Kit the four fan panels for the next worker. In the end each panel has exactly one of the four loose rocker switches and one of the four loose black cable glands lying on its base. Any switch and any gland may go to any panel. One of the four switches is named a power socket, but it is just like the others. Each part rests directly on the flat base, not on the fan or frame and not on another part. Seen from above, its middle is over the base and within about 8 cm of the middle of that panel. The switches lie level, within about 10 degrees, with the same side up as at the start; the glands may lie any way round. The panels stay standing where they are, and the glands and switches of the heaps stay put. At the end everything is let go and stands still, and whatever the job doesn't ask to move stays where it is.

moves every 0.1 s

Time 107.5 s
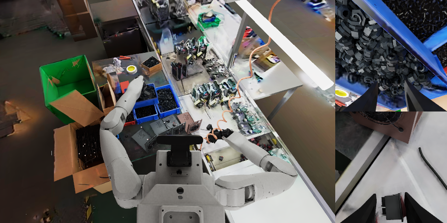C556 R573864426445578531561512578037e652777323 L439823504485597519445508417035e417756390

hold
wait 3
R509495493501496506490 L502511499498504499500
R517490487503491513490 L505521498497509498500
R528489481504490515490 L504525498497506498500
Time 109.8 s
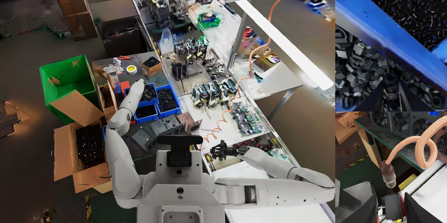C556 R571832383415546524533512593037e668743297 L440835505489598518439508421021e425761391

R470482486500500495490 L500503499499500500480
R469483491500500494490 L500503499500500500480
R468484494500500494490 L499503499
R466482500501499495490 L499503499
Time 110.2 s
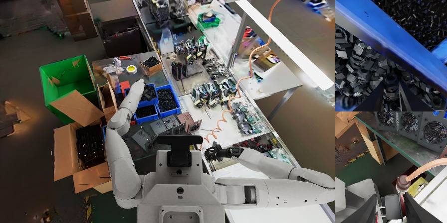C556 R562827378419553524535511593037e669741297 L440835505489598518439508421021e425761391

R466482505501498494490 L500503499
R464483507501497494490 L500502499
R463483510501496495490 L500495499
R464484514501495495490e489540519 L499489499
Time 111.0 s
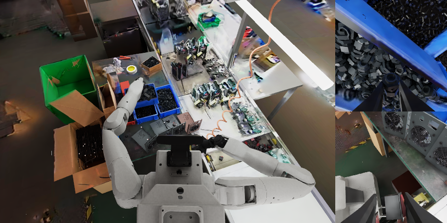C556 R536817385428569513523506597037e660765312 L440828503489598516439506421021e420758390

R477488519502495498490 L498463507
R480488523503495498490 L498481505
R479493522500493496490 L500493501
R472494526500493495490
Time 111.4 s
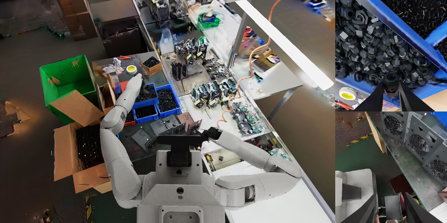C556 R530815392431572508517505598037e654772323 L439820505489598518439508421021e418755391

R466487530502491497490
R469489530501491497490 L500496502
R472491533501492496490 L500497502
R472493533501491496490 L500498501
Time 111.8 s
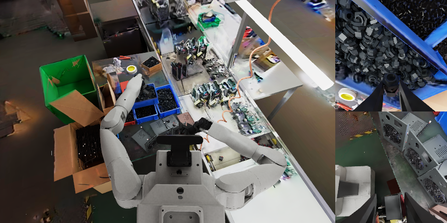C556 R518812403435576498503504600037e642777342 L439821505489598518439507421021e418755391

R471493533502490497490
R471495532501490497490
R472498531501490497490
R471499533502490497490
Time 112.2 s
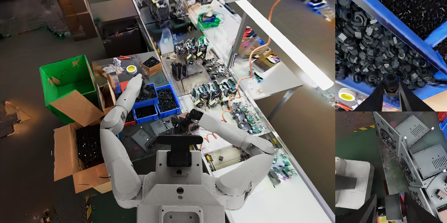C556 R508812414440580489489505599037e630776359 L439821505489598518439507421021e418755391

R472501531502489497490e466488541
R472505529501489498490e465489537
R473507530501489498490
R473510529501490498490
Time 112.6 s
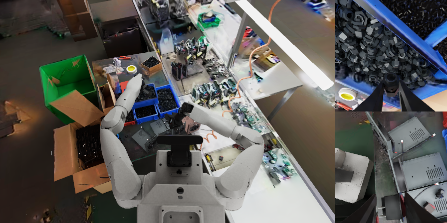C556 R499816425446582481474505596037e616773372 L439820505489598518439507421021e418755391

R473513527501490499490
R473517523501490499490
R475520522500490499490
R477524520500490499490
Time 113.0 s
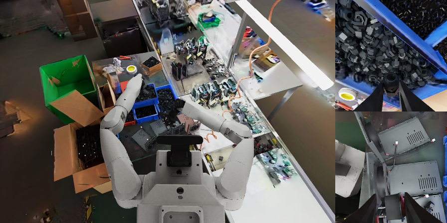C556 R490824434450583474461506592037e602772380 L439820505489598518439507421021e418755391

R478526519500491500490
R479526516500492500490
R482530513500493500490
R484533511500493500490
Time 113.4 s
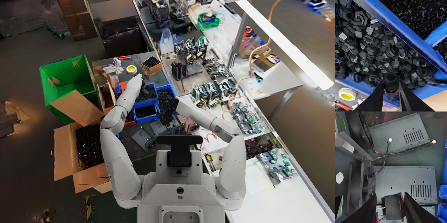C556 R484834441453583469451505587037e588774384 L439820505489598518439507421021e418755391

R485534509499494500490e464515501
R488536506499496500490e467517498
R489541500498497501490
R492539500499497501490
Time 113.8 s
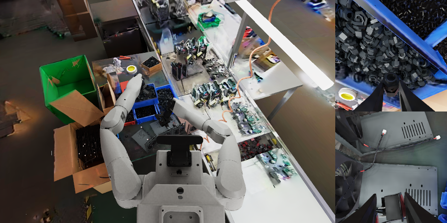C556 R482847444455582465446506584037e577779384 L439820505489598518439507421021e418755391

R495537500
R495533499
R495526497
R496521497
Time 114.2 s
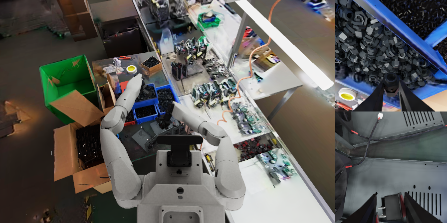C556 R481859444455582465445506584037e571783382 L439820505489598518439507421021e418755391

R496515498
R496511499
R497507498
R497506498
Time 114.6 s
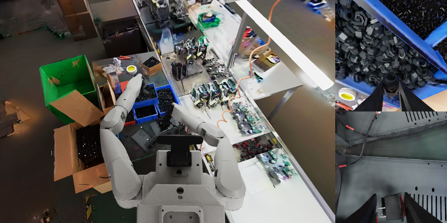C556 R481862444455582465445506583037e569784382 L439820505489598518439507421021e418755391

R497504498500500500515
R497503498500500500515
R497502498500499500513
R497502498
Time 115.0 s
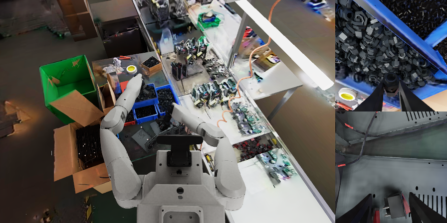C556 R481862444455582465445506583049e568784382 L439820505489598518439507421021e418755391

R496502498
R497502499
hold
hold
